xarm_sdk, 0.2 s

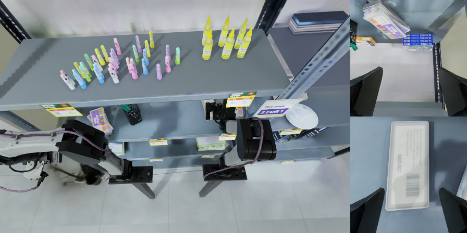R 340 -224 51, 85 13 -52, 15 -99 0, 87. L 102 515 228, 46 1 -89, -2 100 0, 87. Camera -199 15 880, 52 -1 -85, -3 -100 -1
right.set_servo_cartesian([340.3, -223.6, 50.7, -180.0, -59.0, 8.5])
right.set_gripper_position(850)
left.set_servo_cartesian([102.4, 514.5, 227.6, -179.9, 27.4, -178.9])
left.set_gripper_position(850)

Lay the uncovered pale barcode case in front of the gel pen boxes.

right.set_servo_cartesian([364.3, -221.7, 69.2, -179.6, -64.1, 5.8])
